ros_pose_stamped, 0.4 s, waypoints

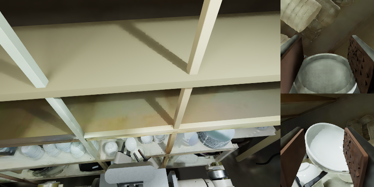R 290 -9 227, 83 52 19, 56 -80 -23, 36. L 381 71 167, 97 -24 -1, 16 64 75, 44. Camera -61 -37 1289, 66 -3 -75, -7 -100 -3
right_pose: {position: {x: 0.2897, y: -0.0094, z: 0.2268}, orientation: {x: -0.627, y: -0.102, z: -0.711, w: 0.301}}
right_gripper: {position: 0.0363}
left_pose: {position: {x: 0.3811, y: 0.0713, z: 0.1668}, orientation: {x: 0.370, y: 0.606, z: 0.213, w: 0.671}}
left_gripper: {position: 0.0441}

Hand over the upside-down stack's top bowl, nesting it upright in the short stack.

right_pose: {position: {x: 0.2912, y: -0.0051, z: 0.2268}, orientation: {x: -0.625, y: -0.098, z: -0.712, w: 0.304}}
right_gripper: {position: 0.0347}
left_pose: {position: {x: 0.3795, y: 0.0672, z: 0.1659}, orientation: {x: 0.359, y: 0.613, z: 0.191, w: 0.678}}
left_gripper: {position: 0.0000}
